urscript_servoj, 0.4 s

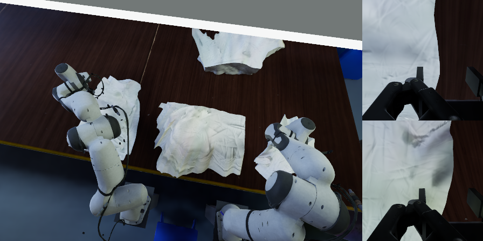R joints -5 10 -17 -132 4 141 -4, 485 -507 129, 0 0 -100, 38 93 0, 62. L joints 23 50 25 -70 -22 126 53, 613 818 147, 13 13 -98, 7 99 14, 62. Camera 82 29 1218, 38 7 -92, 18 -98 0
servoj([-0.0954, 0.1728, -0.2967, -2.3000, 0.0697, 2.4630, -0.0762]) # right
rq_move(77) # right
servoj([0.4071, 0.8780, 0.4314, -1.2213, -0.3827, 2.2012, 0.9208]) # left
rq_move(77) # left

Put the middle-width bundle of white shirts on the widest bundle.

servoj([-0.1044, 0.1811, -0.2887, -2.2910, 0.0738, 2.4609, -0.0770]) # right
servoj([0.4326, 0.9317, 0.3995, -1.1981, -0.4071, 2.2559, 0.9498]) # left
rq_move(78) # left
